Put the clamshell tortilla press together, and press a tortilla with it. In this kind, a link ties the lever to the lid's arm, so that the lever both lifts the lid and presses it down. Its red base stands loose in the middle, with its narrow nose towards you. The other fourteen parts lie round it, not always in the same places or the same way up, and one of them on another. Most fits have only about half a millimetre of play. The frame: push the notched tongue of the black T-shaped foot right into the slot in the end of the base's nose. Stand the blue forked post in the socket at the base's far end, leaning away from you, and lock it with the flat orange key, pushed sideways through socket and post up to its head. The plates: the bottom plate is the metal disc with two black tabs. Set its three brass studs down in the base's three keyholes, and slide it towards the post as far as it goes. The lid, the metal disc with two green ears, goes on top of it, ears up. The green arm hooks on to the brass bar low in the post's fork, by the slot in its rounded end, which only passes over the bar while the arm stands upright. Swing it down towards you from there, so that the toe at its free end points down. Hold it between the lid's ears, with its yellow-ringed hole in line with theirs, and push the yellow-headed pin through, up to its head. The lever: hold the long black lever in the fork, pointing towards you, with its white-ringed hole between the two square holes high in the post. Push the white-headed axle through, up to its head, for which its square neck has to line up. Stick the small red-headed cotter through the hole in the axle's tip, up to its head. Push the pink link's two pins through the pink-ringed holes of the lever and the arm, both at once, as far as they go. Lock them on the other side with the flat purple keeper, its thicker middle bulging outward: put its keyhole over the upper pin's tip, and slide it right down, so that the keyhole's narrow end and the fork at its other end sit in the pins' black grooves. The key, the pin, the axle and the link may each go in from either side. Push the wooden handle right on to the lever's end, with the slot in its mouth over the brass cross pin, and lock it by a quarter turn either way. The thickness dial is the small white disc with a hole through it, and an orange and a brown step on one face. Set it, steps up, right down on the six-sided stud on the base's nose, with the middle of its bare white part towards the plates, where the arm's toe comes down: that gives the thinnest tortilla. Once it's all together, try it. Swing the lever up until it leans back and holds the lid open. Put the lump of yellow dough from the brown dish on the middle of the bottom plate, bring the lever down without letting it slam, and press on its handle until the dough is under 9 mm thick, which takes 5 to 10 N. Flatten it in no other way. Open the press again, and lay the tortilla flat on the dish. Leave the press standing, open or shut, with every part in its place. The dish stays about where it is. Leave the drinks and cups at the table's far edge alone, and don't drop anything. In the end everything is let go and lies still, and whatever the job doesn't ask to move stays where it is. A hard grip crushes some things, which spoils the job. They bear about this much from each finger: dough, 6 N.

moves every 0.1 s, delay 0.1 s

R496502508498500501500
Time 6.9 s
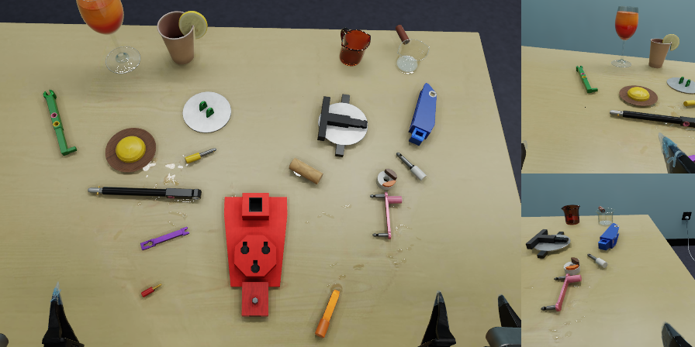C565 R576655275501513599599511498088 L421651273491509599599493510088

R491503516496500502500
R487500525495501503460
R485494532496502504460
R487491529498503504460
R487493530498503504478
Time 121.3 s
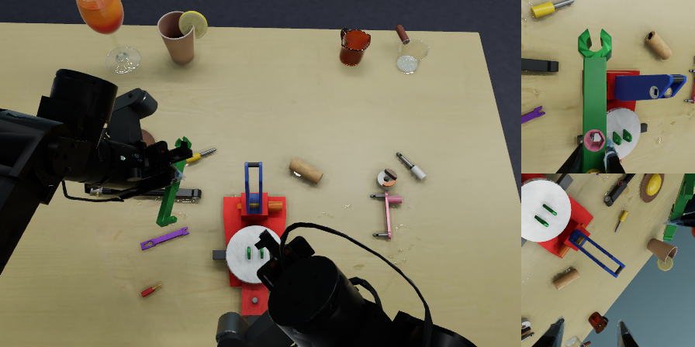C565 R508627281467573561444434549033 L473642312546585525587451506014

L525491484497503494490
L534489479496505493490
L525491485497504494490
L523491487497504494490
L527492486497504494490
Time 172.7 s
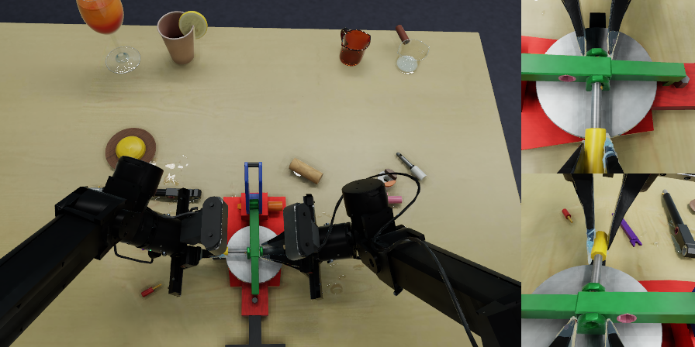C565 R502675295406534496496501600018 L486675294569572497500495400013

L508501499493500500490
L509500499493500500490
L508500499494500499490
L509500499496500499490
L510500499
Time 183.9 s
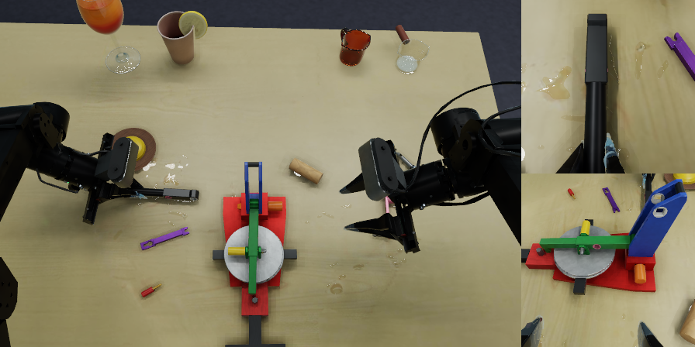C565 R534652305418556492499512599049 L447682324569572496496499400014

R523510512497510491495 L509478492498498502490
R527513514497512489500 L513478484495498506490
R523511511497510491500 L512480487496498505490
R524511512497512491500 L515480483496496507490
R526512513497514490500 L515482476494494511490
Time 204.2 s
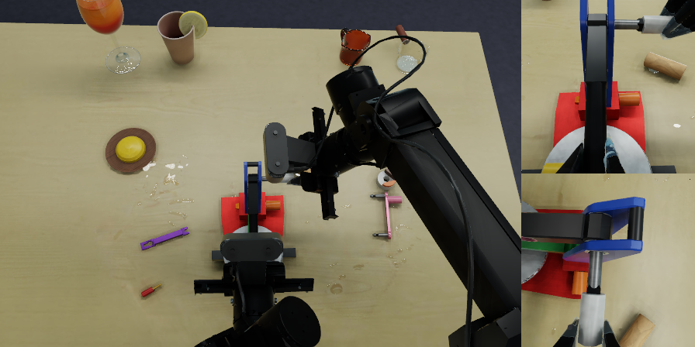C565 R513657320446584506495490599014 L499664296498544590600500502014

R493496501504501499490
R491496501504501500490
R492496501503501500490
R491496501501500500490
R491496500499500500490
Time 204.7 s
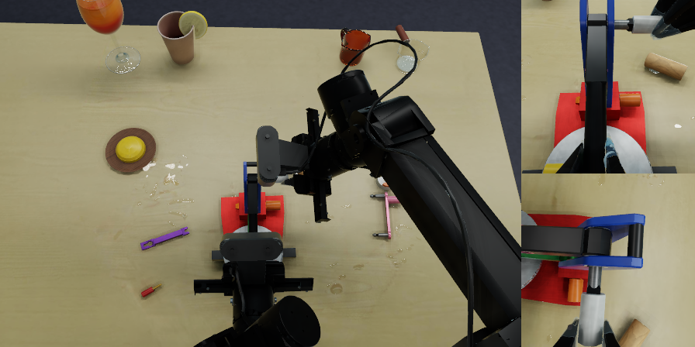C565 R511657320447584509495486599014 L499664296498544590600500502014

R490497500496500501490
R490497500495500501490
R491497499494500501490
R491497499494500501490
R491497499494500501490
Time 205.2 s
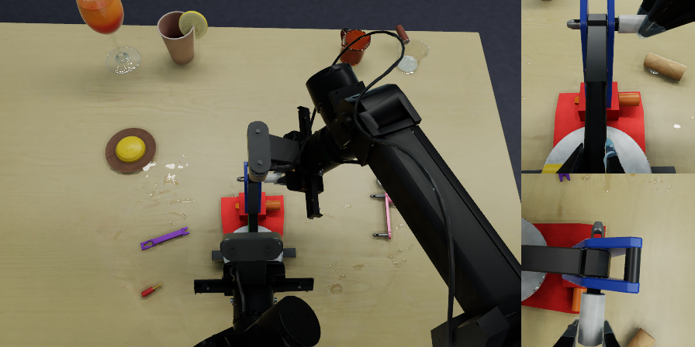C565 R508657320448585503495494600014 L499664296498544590600500502014

R491496499495500502490
R491496499496500502490
R490495498497499503490
R490495498499499504490
R490495498500499504490
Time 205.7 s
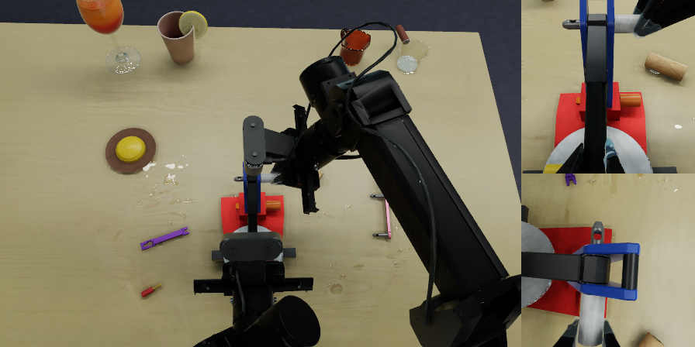C565 R507657320449586497495501600014 L499664296497544590600500503014

R490495499500499504490
R491495499501499504490
R491495499501499504490
R491495499501499504490
R491495499500499503490
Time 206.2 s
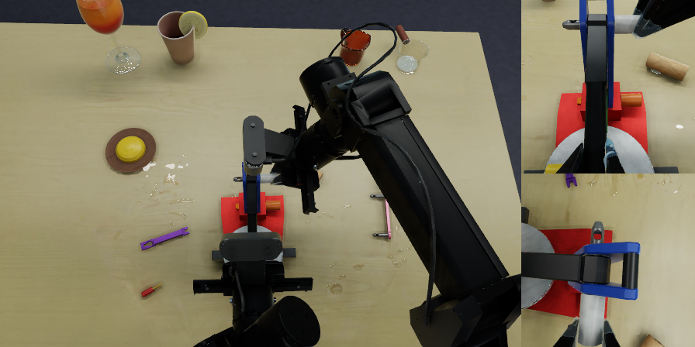C565 R507657320449586497495501600014 L499664296497544590600501503014

R492495499501499503490
R492496499500499503490
R493496499501499503490
R495496500501499502490
R497497501501499500490
R497497501501499500514
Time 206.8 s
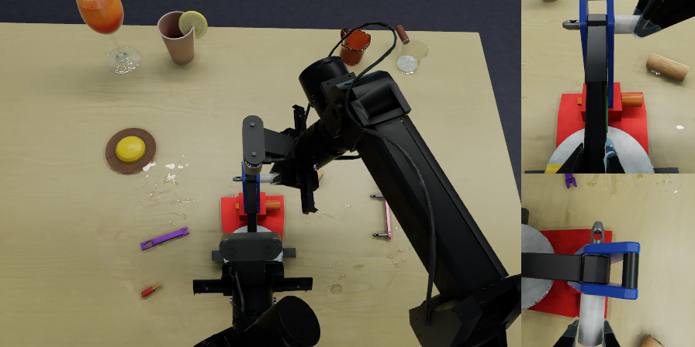C565 R506657320449586497495501600014 L499664296497544590600501503014

R496497501501499501514
R497498501501499501512
R507503501
R507503502
R507503502
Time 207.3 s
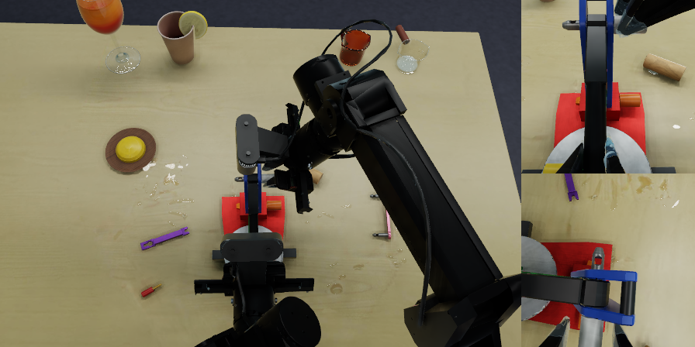C565 R504655319446584496494500600026 L500664296498544590600500502014

R506503502
R508498501 L498501500
R511493501 L498501500
R512491500 L497501500
R512493498 L498501500501499500490
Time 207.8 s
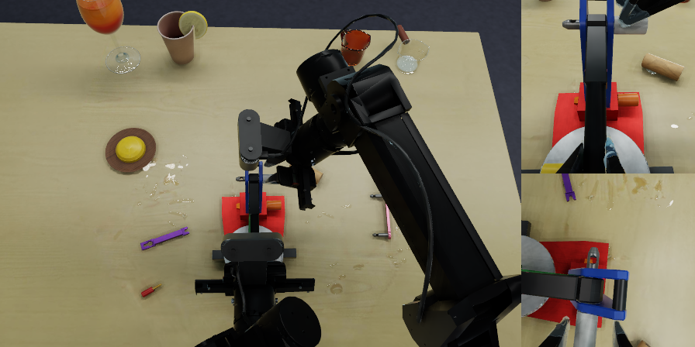C565 R505653320446584498494499600027 L500664296499544590600500502014

R511496497498500497500 L498501500
R511496498 L498501500
R510497497498500498500 L498501500
R509499497 L498501501
R507500498 L497503501504499501490
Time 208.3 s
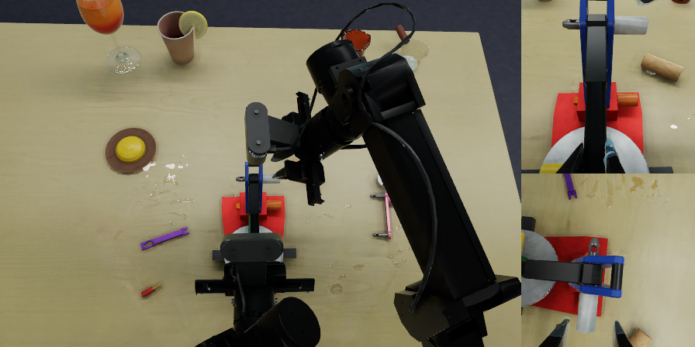C565 R507649320446584498494499600027 L500664296499544590600499502014

R506502499 L497505502507498502490
R505503499 L497503503506498502490
R505503499 L498501502503499501490
R505502499 L497500502
R504502499 L498500502
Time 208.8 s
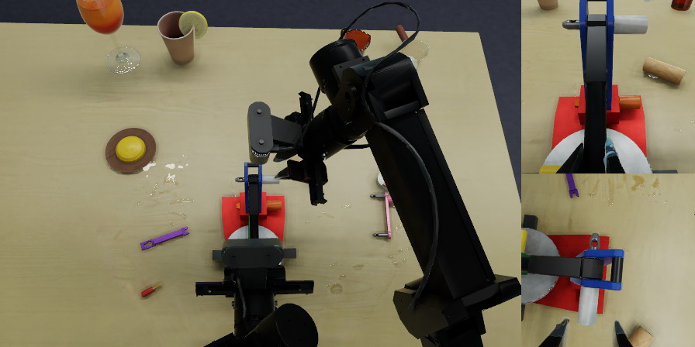C565 R508649320446584497494500600027 L500665296498539592600500502014

R503501500 L498500501
R502501500 L498500501
R502501501 L498500502
L498500501
L498500501
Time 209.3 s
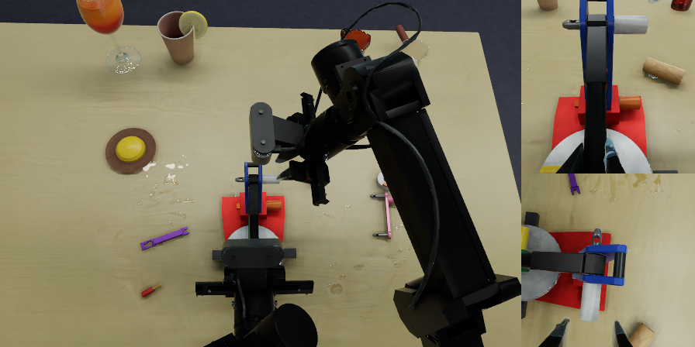C565 R509649320447585496494501600027 L500665297498538592600500502014

L498500501
L498500501
L498499501
L498500501
hold
R504496497500502502500 L500500499
R508493494499503505500 L502500499501501500490
R515484487499506511540 L501500499501501500520
R517472489503508518540 L501500499500500499520
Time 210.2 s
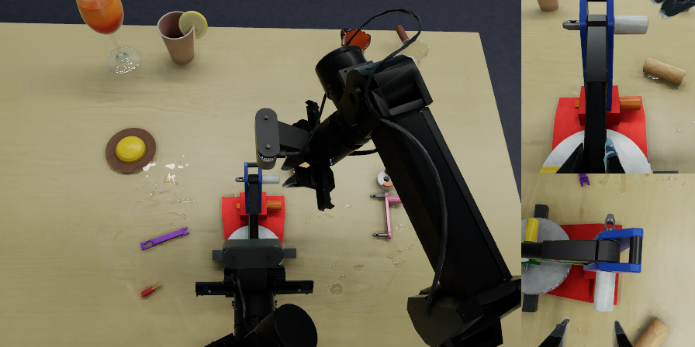C565 R512651317447585493496506600033 L500665297498538593600500502015

R519468488503509521530 L501499497500500500517
R520472485501509521511 L500500494
R511480490501505515500 L499500495
R510478490501504515500 L498498489
R514477484500505517500 L498496483
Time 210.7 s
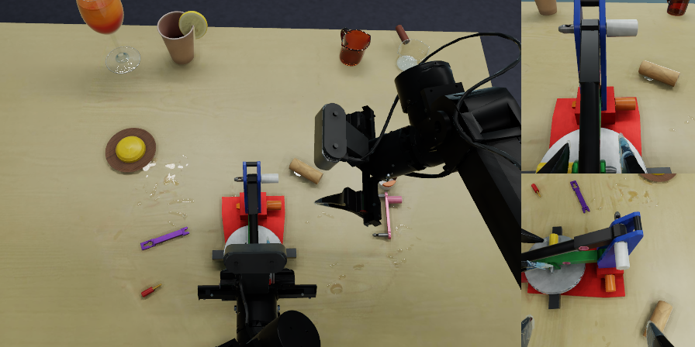C565 R522640311428570502508505600069 L501664295499536593600500502032

R513479487500505514500 L498498485
R514476488502505515500 L496498484497500500500
R516477484502505517500 L493497481497499499500
R514480487501504514500 L494497484
R504486495502501509500 L491500488495498497496
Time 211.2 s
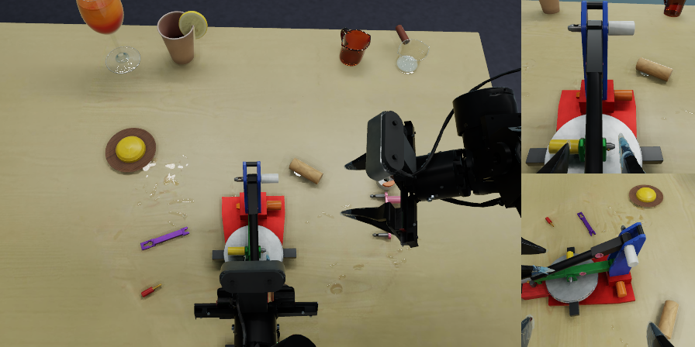C565 R531633305416554510516508598069 L501661288499537593600498502032

R496494498501499504500 L486501490491496494500
R497496499 L482502492488494490500
R497496499 L481504494486493487500
R498495499 L479506496485491485500
R498496499 L480506495485491485500
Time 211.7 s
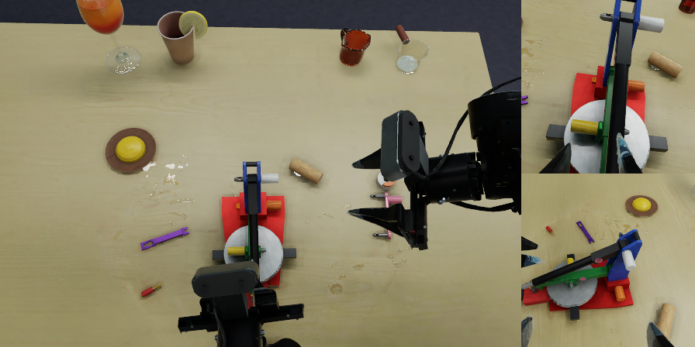C565 R532631305414550511517508598069 L494659284498547588598484511030

R499497499 L481506494485490485500
R499498499 L481506494485490485500
L481506494485490485500
L481506494485490486500
L482507494485489486500
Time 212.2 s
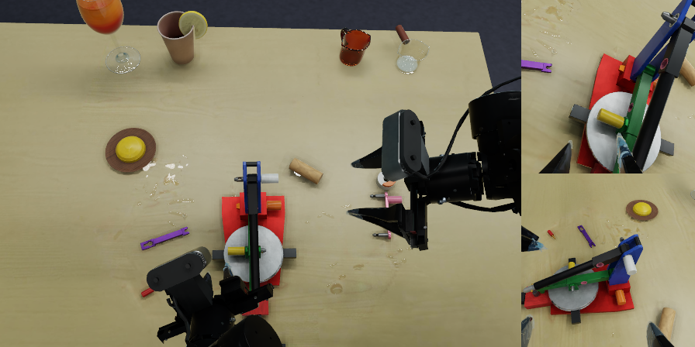C565 R532630304413549510516508598069 L486660283498563578588463532030

L483507493486488486500
L483507493486488486500
L483507493486488486500
L483507493486488486500
L484508492486488486500
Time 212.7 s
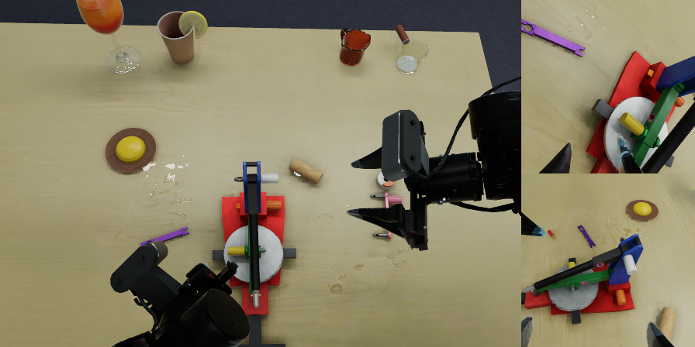C565 R532630304413549510516508598069 L479661282500575566569452554030

L484509492486487486500
L483510491486487486500
L483510491486487486500
L484510491486487486500
L485510491486487486500
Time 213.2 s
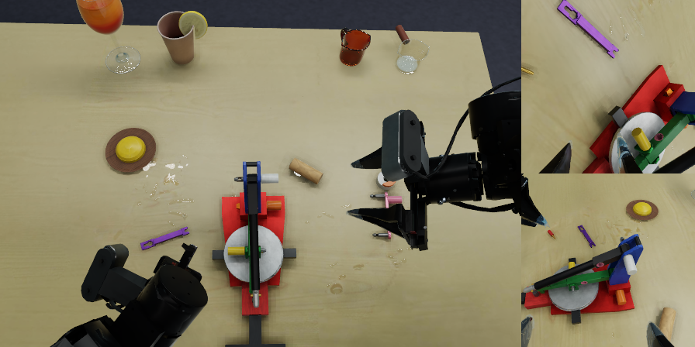C565 R532630304413549510516508598069 L471662281506583555543448573030

L486510490486487486500
L486510490486486486500
L486511490486486486500
L486511490486486486500
L487511490486486486500
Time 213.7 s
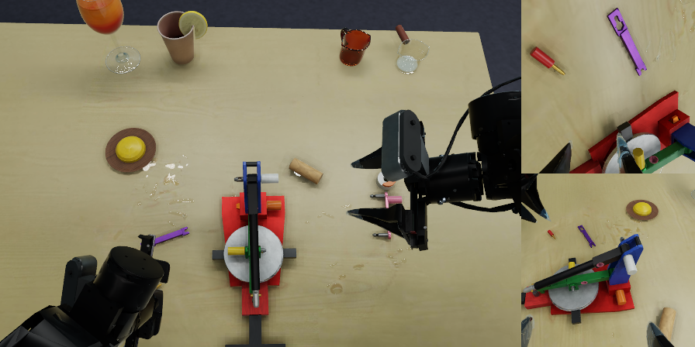C565 R532630304413549510516508598069 L465665280514588545514453587030

L487510490486486486500
L488510490486487486500
L488510490486487485500
L490510489486487485500
L490509490486486485500
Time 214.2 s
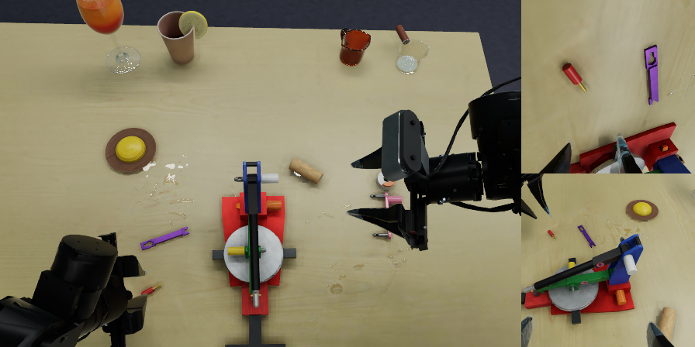C565 R532630304413549510516508598069 L457668280523590536485466593030

L491509490486486485500
L491509490487487485500
L494509489488489487500
L496507491490491489500
L500504492492495492500
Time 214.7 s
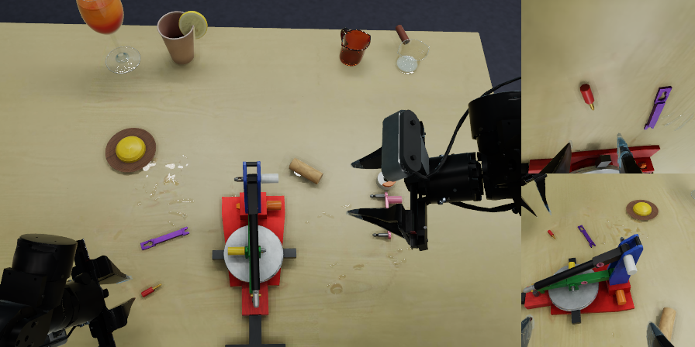C565 R532630304413549510516508598069 L452671278532589531461483590030

L500504492493495492500
L499505492492494491500
L498505492491493490500
L498505492491493490500
L501504491493496492500
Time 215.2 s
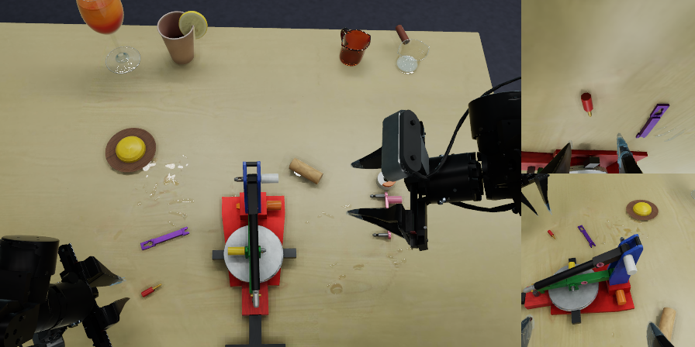C565 R532630304413549510516508598069 L449673278537588529450492586030

L504502492495499495500
L506501493496500496500
L505500493496500496500
L505501493496500496500
L505501493496501496500
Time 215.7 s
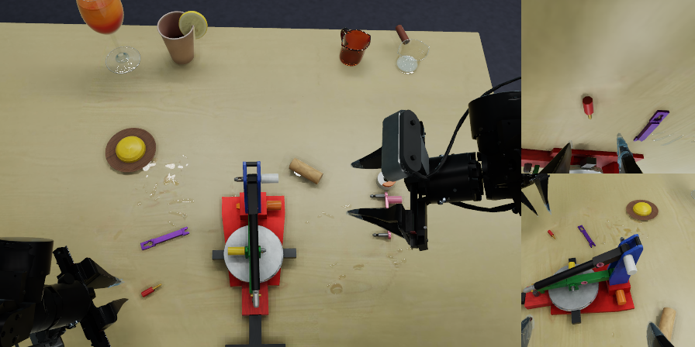C565 R532630304413549510516508598069 L449673278539588529448495585030

L503501494497500497500
L501501495
L501500497
hold
hold
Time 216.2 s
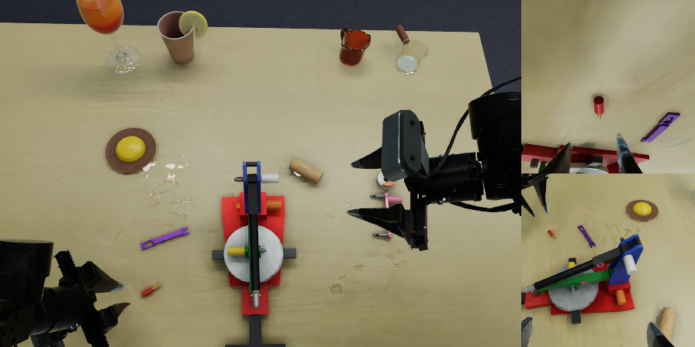C565 R532630304413549510516508598069 L449673276542587526448499585030

hold
L505509503
L509517505
L508517506
L506513507
L505512507
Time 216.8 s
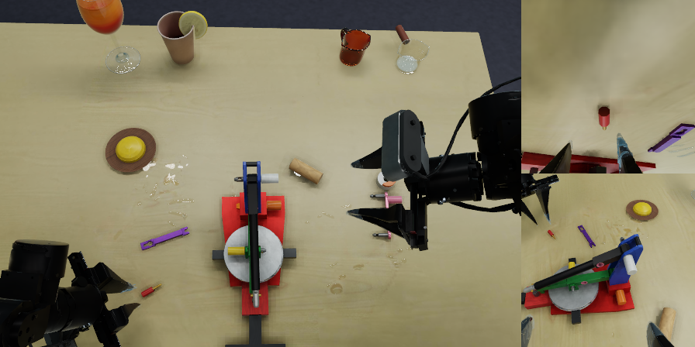C565 R532630304413549510516508598069 L452678277543587525448501585030

L504512506
L502510505
L501508505
L501508504
L501508504
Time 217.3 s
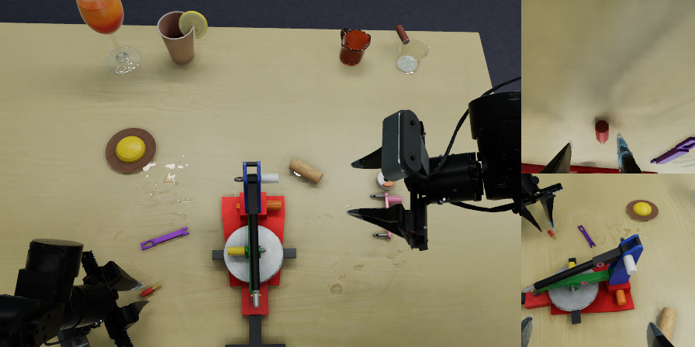C565 R532630304413549510516508598069 L455682278543587526448501585030

L502509504
L501507504
L500505503
L498503503
L498502502
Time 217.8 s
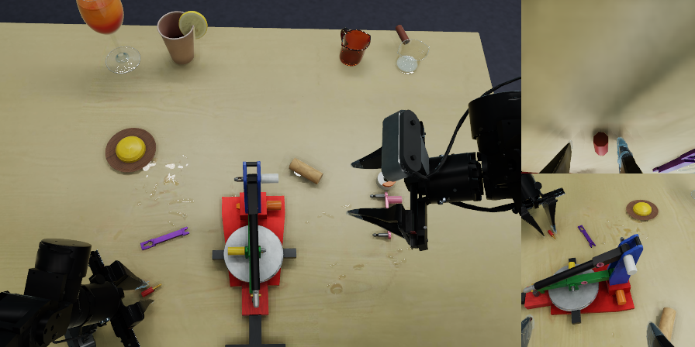C565 R532630304413549510516508598069 L456685279543587526448500585030

L498502502
L498501502
L498501502
L498501501
hold
L499501501499500501471
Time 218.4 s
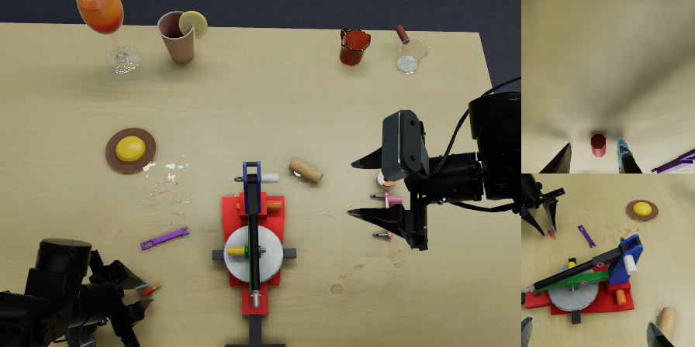C565 R532630304413549510516508598069 L456685279542587526448500585030

L499501501499500501471
L499501499499500501483
L499501498500500500493
L499501498500500500493
L499501499499500500493
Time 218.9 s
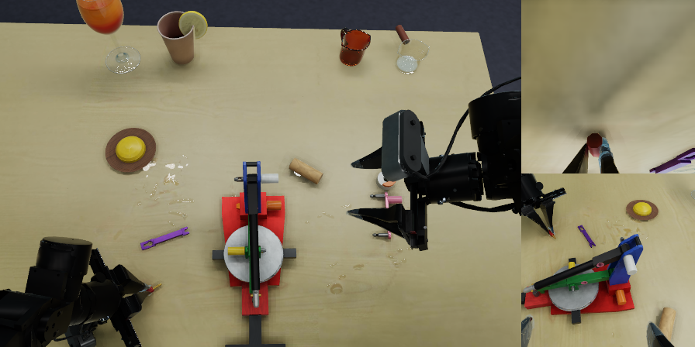C565 R532630304413549510516508598069 L456685280542587526448500585008

hold
hold
hold
hold
L500495499
L500490499
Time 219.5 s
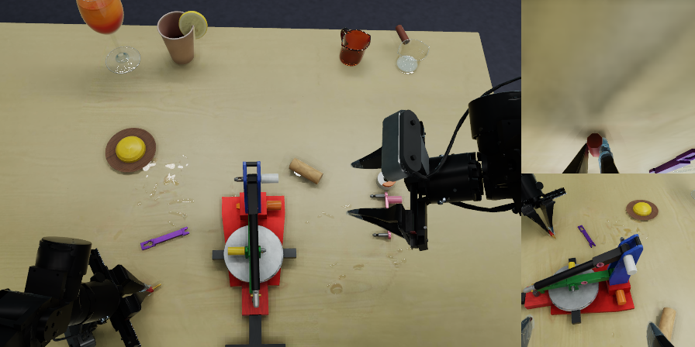C565 R532630304413549510516508598069 L455685280542587526447500585008

L501481500501501500493
L503473504504503500493
L506474506507507500493
L509479507509511500493
L511483509511516501493
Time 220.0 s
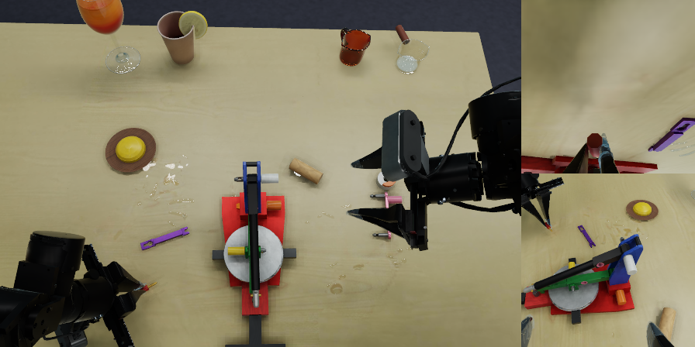C565 R532630304413549510516508598069 L455678280541588525451498587008

L513484511513518501493
L514485512514519501493
L515486512515520501493
L516485513516520501493
L516484513516520501493
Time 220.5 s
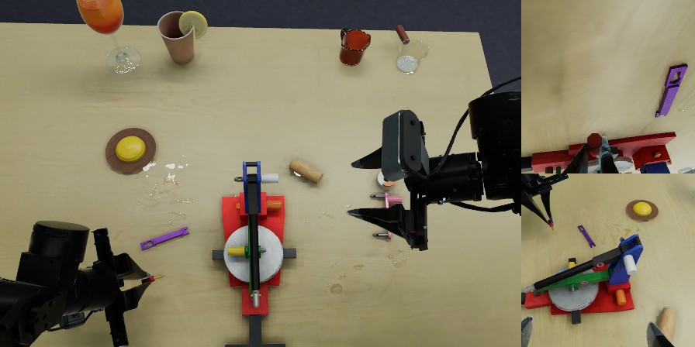C565 R532630304413549510516508598069 L459674283543586528475481595008

L516484513515520501493
L516484513516520501493
L516485512516520501493
L516484513516520501493
L516483513516519502493
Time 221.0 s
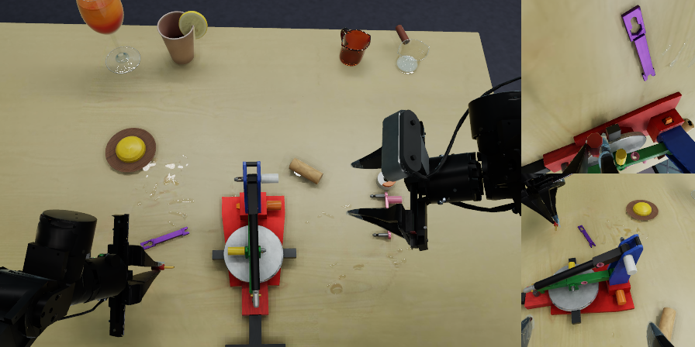C565 R532630304413549510516508598069 L463670287546583532504462593008

L516483513517519502493
L515484513517519502493
L515484513517519502493
L516483513517519502493
L516483513518520501493
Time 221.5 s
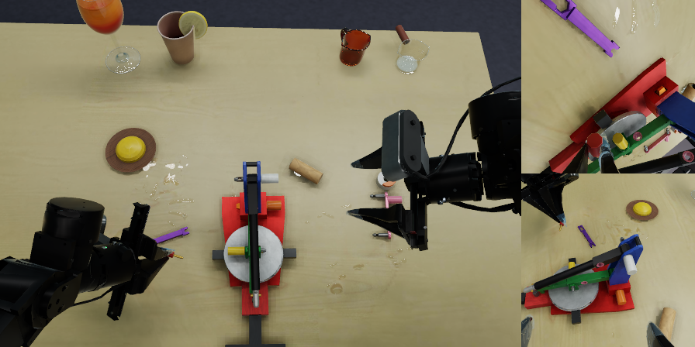C565 R532630304413549510516508598069 L467666291549580535531447579008

L516483513518519502493
L516482513518519502493
L516481513518519502493
L516482512518519502493
L516482512519518502493
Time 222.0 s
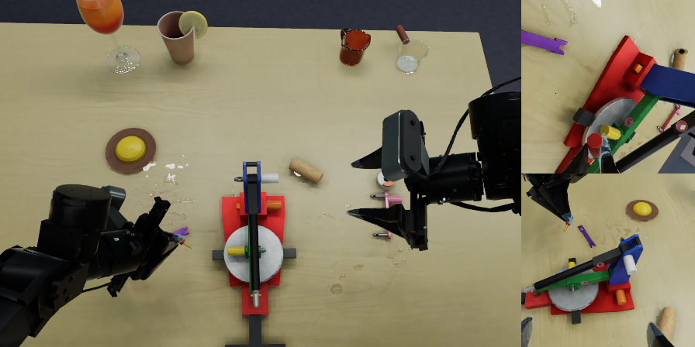C565 R532630304413549510516508598069 L471662296553576537553436555008

L516482513519518502493
L516481513519518502493
L516481513519518503493
L517481512519518503493
L517481512519518503493
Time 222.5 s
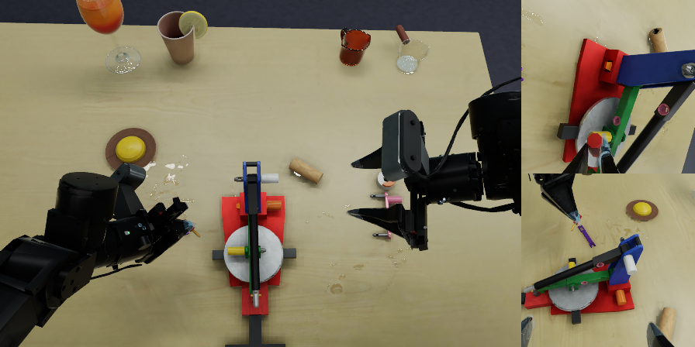C565 R532630304413549510516508598069 L475659300557572540569432525008

L516481512520518503493
L516481512520518502493
L516480512520518502493
L516480512520518503493
L516479512520518503493
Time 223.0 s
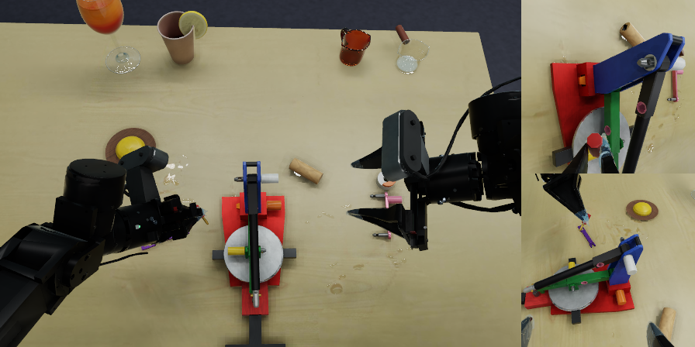C565 R532630304413549510516508598069 L480655305560568542577437492008

L517480511520517503493
L517480511521517502493
L516480511521517502493
L516479511521517503493
L516478511521517503493
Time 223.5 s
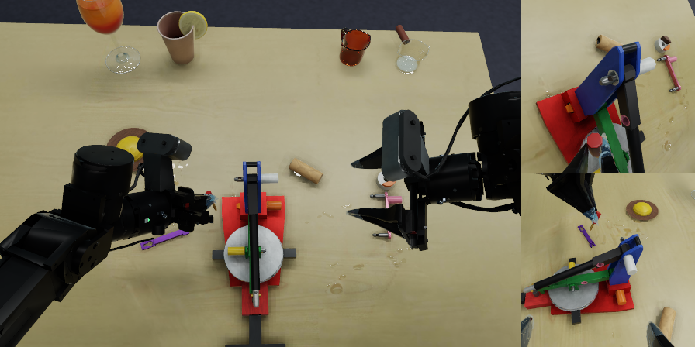C565 R532630304413549510516508598069 L484651309564564543577450460008

L517479511521517503493
L517479511521517503493
L516479510521516503493
L516478510522516502493
L516478510522516502493
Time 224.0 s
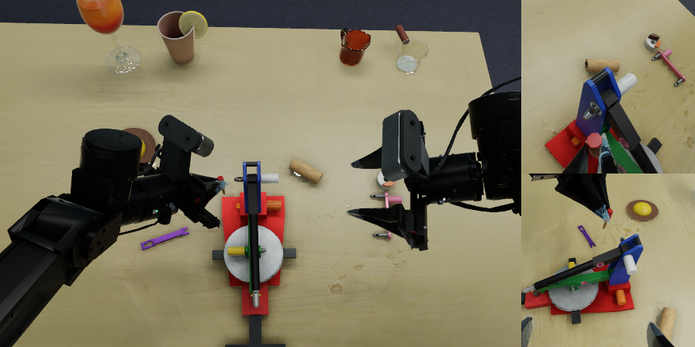C565 R532630304413549510516508598069 L488647314567560544569471434008

L517478510522516503493
L516480509520514502493
L515483508519513502493
L512491505514510500493
L510495504511507499493
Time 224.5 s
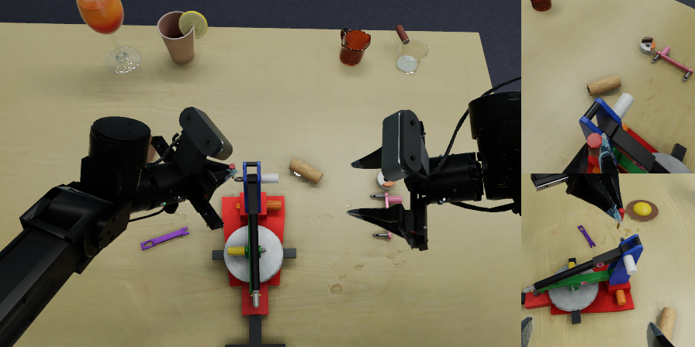C565 R532630304413549510516508598069 L492645318570555545557494418008

L508496502507505498493
L507496501505504497493
L506496501505503497493
L507496501504503497493
L506496501504503497493
